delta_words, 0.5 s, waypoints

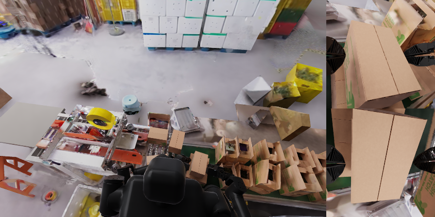R 396 1238 380, -22 80 56, 26 -50 82, 0. L 232 1243 436, 73 62 27, -24 61 -76, 0. Camera 1472, 1 78 63, 100 -1 0

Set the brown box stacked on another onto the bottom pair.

R left 36 up 59 away 12 tipnear 9 cw 2 tipright 4 L left 87 up 106 away 28 ccw 1 tipright 2
